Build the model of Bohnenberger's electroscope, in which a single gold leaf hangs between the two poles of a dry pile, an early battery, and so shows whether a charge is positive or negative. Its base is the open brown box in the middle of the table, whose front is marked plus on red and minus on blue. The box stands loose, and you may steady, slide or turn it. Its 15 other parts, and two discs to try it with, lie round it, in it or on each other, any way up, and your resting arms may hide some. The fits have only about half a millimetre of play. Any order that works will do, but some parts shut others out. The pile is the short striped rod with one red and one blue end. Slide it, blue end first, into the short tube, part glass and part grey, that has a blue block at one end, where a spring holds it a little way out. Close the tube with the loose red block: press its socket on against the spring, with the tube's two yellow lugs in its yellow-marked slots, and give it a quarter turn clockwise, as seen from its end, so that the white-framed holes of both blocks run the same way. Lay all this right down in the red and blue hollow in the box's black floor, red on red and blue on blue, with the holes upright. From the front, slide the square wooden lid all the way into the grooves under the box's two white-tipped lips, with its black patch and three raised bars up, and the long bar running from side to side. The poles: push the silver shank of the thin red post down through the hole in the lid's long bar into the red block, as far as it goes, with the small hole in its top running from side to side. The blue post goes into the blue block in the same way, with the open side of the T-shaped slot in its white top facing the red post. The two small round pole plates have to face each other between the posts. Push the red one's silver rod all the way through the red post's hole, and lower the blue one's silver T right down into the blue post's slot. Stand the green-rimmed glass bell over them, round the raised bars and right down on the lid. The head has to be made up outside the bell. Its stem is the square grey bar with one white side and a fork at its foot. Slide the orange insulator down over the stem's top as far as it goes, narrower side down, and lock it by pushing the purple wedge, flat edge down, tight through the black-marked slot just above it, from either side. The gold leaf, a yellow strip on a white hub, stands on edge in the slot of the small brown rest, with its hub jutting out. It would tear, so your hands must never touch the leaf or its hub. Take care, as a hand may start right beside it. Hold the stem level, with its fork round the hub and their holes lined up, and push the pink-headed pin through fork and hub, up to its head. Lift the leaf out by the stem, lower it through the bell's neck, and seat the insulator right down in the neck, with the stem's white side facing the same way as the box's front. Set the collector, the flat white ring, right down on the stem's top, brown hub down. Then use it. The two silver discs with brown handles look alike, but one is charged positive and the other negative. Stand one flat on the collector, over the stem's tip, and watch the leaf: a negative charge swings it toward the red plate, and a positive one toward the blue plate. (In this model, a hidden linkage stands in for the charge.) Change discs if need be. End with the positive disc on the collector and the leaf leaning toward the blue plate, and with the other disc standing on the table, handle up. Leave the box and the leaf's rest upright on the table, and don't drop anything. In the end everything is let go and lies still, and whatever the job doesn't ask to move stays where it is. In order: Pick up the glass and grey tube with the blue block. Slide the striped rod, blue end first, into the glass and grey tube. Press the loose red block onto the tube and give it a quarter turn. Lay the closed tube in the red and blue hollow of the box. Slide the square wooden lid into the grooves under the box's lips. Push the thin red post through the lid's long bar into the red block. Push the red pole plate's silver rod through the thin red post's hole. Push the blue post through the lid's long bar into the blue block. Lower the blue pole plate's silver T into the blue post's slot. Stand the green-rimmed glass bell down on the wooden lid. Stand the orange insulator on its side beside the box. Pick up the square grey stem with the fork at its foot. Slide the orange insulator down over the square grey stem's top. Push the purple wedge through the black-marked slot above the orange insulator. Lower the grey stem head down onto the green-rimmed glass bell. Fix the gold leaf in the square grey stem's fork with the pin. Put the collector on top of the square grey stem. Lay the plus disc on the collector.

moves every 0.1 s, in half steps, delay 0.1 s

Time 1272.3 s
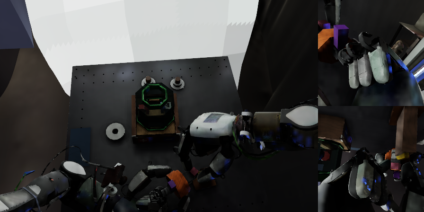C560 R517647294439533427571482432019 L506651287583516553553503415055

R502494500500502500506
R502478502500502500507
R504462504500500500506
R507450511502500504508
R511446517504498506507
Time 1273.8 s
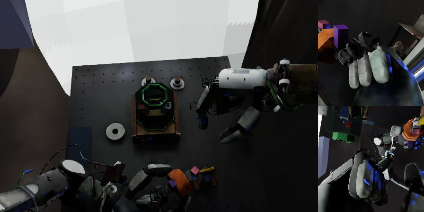C560 R525624310438517423578500437030 L506649287584516552553502415055

R509470539501496518507 L498480502
R507470541499496518507 L498478502
R506484527499498510506 L498486502
R505486520499498510506 L498488500
R505484518499498510506 L500488500
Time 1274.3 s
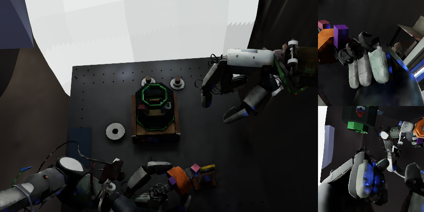C560 R526619318438510422579510439033 L506645287584516552553502415055

R504484522499498510505 L500488500
R505486520499498508505 L500490502
R503488516500498506505 L498492502
R503488514500500506505 L498492502
R503486514499500508505 L498490500
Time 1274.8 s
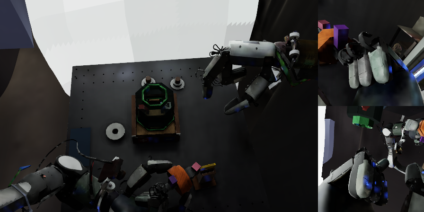C560 R527617322440507421579514441033 L506643287584516552553502415055

R505486512499498508500 L500490500
R505492508 L500494500
R502494504
R502494502
R502494500
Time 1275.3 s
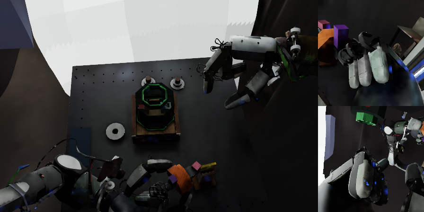C560 R527615324440504420579517442034 L506641287584516552553502415055

R504494500
R504494500
R504494500
R504494500
R504494500
R502494500
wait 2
L497482512488494505490
L492464525473486512490
L490444533473482514490
L486440533475482514490
L486440533475482514490
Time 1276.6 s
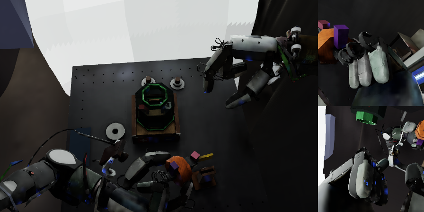C560 R527615324440504420579517442034 L505636291576535554560492421055

L485440535475482514490
L485442537477480514490
L487444539477480514490
L487446541477482514490
L489446543479482512490
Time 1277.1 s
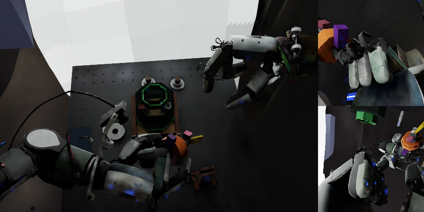C560 R527615324440504420579517442034 L503626299561561551574481435055

L489448545479480512490
L491452545477480512490
L492452548477482512490
L494452550477482512490
L494452556477482512490
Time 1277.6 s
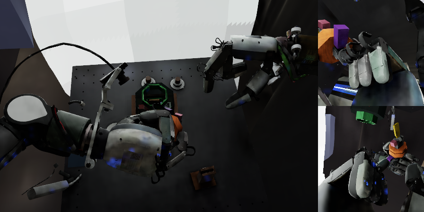C560 R527615324440504420579517442034 L499617307543581539585478453055

L498452554477482512490
L500456552477484512490
L502458550477484512490
L502464550475484514490
L502468552475484514490
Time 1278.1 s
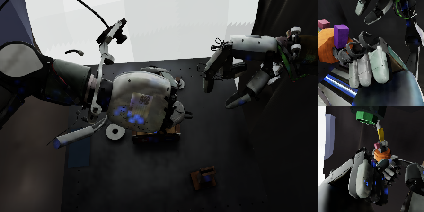C560 R527615324440504420579517442034 L496609318525594522595481473055

L504474552475484514490
L504478552475484514490
L506482551473484514490
L506484549473486514490
L510488533485492509490
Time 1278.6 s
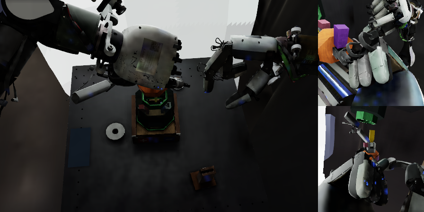C560 R527615324440504420579517442034 L494605329508600496599492493055

L512490529487492507490
L508494525483492507490
L504496528485490507490
L506496523488492505490
L509502515494496504490
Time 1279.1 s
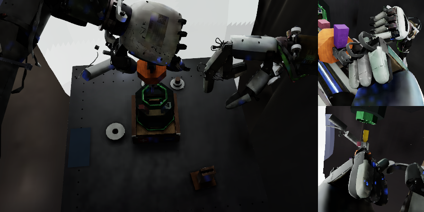C560 R527615324440504420579517442034 L493604335503599485600497501055

L507508509496498502490
L506514504
L502516504498498502490
L502510504
L502504502
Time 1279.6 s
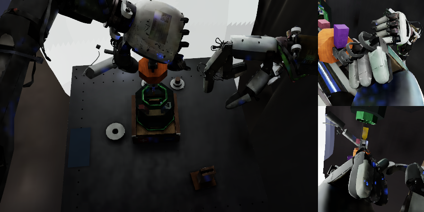C560 R527615324440504420579517442034 L494607336502599483600499501055

L504502502
L504502502
hold
hold
hold
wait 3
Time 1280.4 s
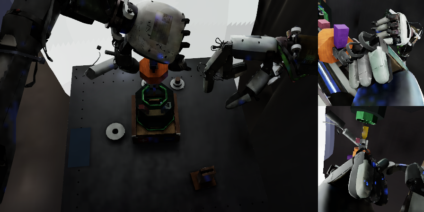C560 R527615324440504420579517442034 L494607336501599483600499502055

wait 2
L498512500498498500490
L498524498498496500490
L498534498
L496536498
L494536498
L496534498
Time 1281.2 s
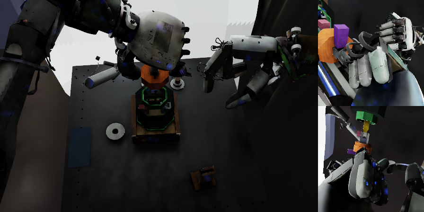C560 R527615324440504420579517442034 L495613336502598482600499504055

L496534498
L496534498
L498532498
L498528498
L498520500
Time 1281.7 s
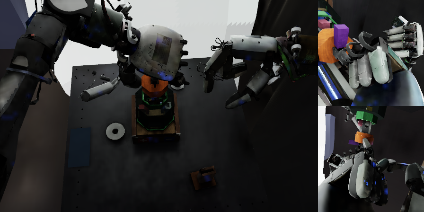C560 R527615324440504420579517442034 L495621336502598482600499504055

L498516500
L498514502
L498514502
L498516502
L498516502
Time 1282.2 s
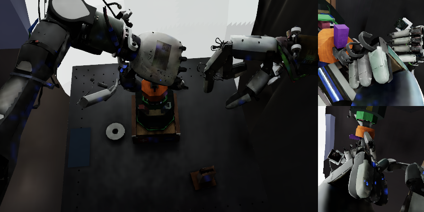C560 R527615324440504420579517442034 L494624336502598482600499504055

L500512502
L500506502
hold
hold
hold
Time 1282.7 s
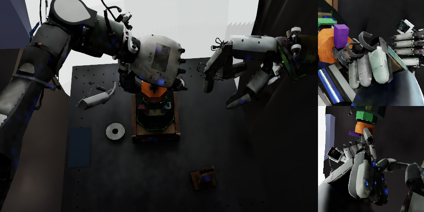C560 R527615324440504420579517442034 L494626337502598482600499504054

hold
L500504500
L502506500
L502510500
L502510500
L500510500
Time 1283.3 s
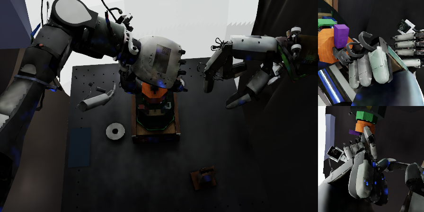C560 R527615324440504420579517442034 L495628337502598482600499503054

L500510500
L500510500
L500510500
L500510500
L500510500
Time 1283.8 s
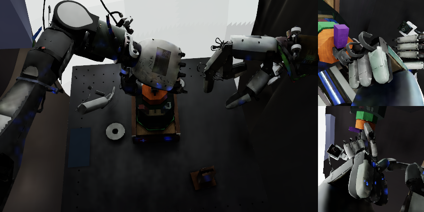C560 R527615324440504420579517442034 L495630337502598482600499504054

L500506500
hold
hold
hold
L502502500502500500518
L502502500502500500518
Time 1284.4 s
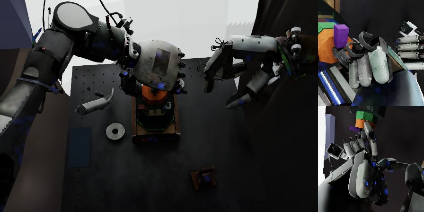C560 R527615324440504420579517442034 L495630337502598482600498504055

L498502502500500500514
L496502498498500502508
L498502498500500502506
L498500498500500502505
L496502498500500502505
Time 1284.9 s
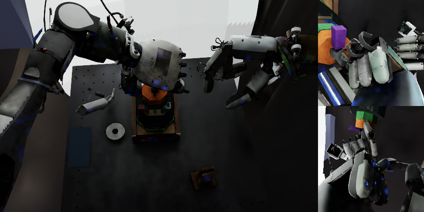C560 R527615324440504420579517442034 L495630338503599483600498504062

L494502498
L496502498
L496500500
L494474500
L494446500
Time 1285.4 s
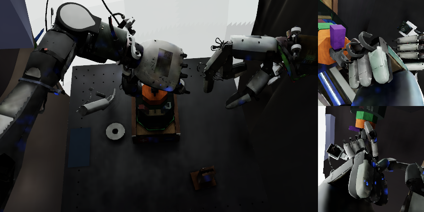C560 R527615324440504420579517442034 L495630337501598483600500504063

L483422491498496496500
L469414480496490494500
L446436468494486494500
L435456463492482493500
L429468459490480493500
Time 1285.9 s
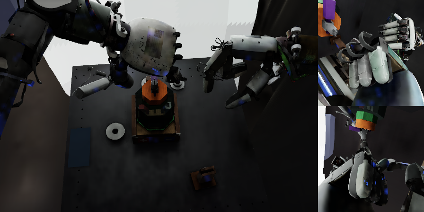C560 R527615324440504420579517442034 L490613331508597478599494512063

L448482474496486498500
L448482472494484496500
L445478464490480493500
L441476460491480491500
L436490467491474491500
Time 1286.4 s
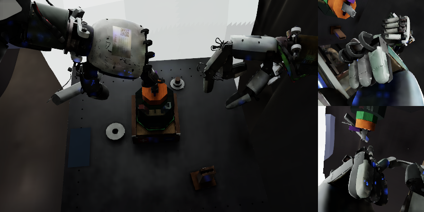C560 R527615324440504420579517442034 L480608324515595472596492525063

L436504469487468491500
L442516474485464489500
L443524480485464489500
L449532484483464489500
L453538484481464489500
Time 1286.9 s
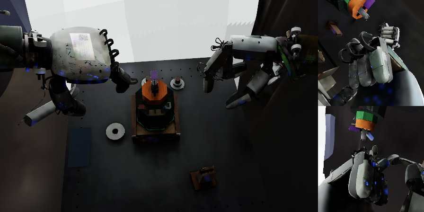C560 R527615324440504420579517442034 L468609318533589467585487551063

L459544489481464491500
L461548491483464491500
L466554496483466491500
L470560498481466491500
L478570504480466493500
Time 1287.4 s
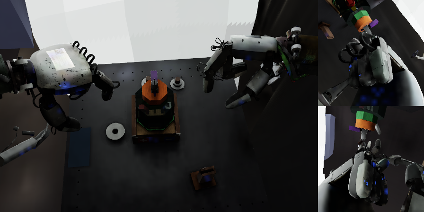C560 R527615324440504420579517442034 L462618318553578467566487574063

L485576509480468493500
L497580514482472495500
L505582518482478497500
L511560511486488499500
L515558513490490499500
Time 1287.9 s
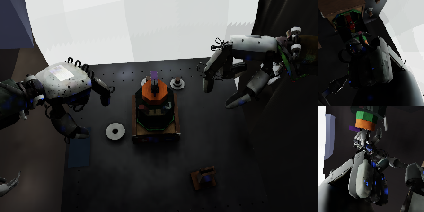C560 R527615324440504420579517442034 L461636322566570471545495589063

L518562523490486495500
L515560519488486495500
L515560515490490497500
L515552513492492497500
L513548511492492497500
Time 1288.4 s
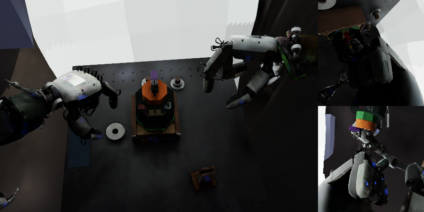C560 R527615324440504420579517442034 L464646327571566475535497594063

L511540509494494498500
L508532505
L504526500
L502522498
L502518498
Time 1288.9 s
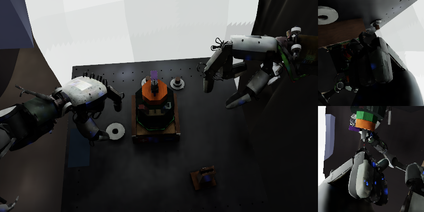C560 R527615324440504420579517442034 L466654329573564477531499595063

L500516498
L500516498
L500516498
L500510498
L500504496
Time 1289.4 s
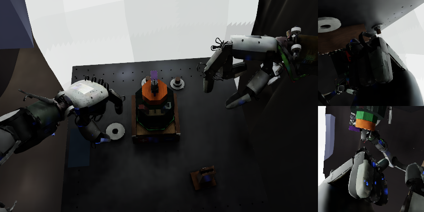C560 R527615324440504420579517442034 L466658329573564476531499595063

hold
hold
hold
L500510496496498502500
L500520494492498503500
L501524492492498503500
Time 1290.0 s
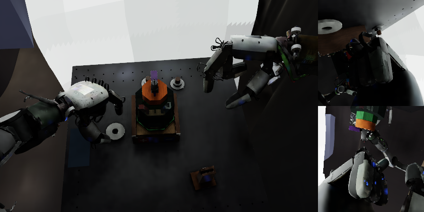C560 R527615324440504420579517442034 L466659329573564476531501595063

L504520494494500502500
L502518496496500502494
L500516500498500502494
L498518500
L500518500
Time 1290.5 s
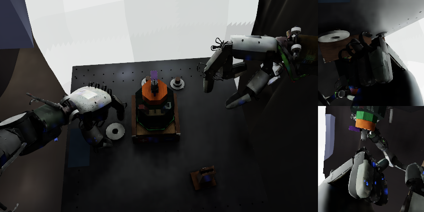C560 R527615324440504420579517442034 L467664328572564473530505595062

L500512500
L502506498
hold
hold
hold
